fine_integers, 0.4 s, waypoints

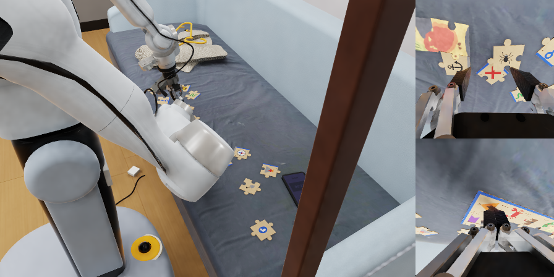R 397 84 11, 42 22 -88, -47 89 0, 0. L 421 410 42, 18 0 -98, -10 99 -2, 64. Camera 81 -682 823, 30 70 -64, 92 -40 -1
39661,8396,1106,-6388,25799,1540,0,42126,41011,4225,-1559,29522,-147,6376

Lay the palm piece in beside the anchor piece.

39654,8376,1108,-6396,25795,1535,0,40575,47917,4427,-2360,30059,-66,6666
